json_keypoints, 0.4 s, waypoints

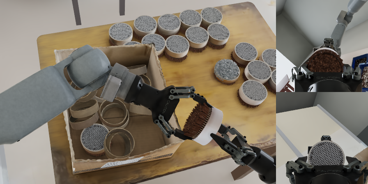R 431 -190 291, 46 84 30, 71 -14 -69, 101. L 432 -185 294, -37 -91 -18, -63 39 -67, 81. Camera 169 3 870, 51 -5 -86, -1 -100 6
{"right": {"points": [376.4, -290.9, 255.7, 388.5, -181.8, 333.1, 474.4, -199.2, 249.7]}, "left": {"points": [476.5, -76.1, 316.5, 399.8, -165.4, 260.8, 463.9, -205.2, 328.1]}}

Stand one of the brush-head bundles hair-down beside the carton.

{"right": {"points": [376.5, -289.1, 256.1, 388.2, -180.0, 333.7, 474.4, -197.2, 250.4]}, "left": {"points": [476.5, -76.0, 316.5, 412.9, -173.4, 274.3, 451.0, -197.1, 314.5]}}
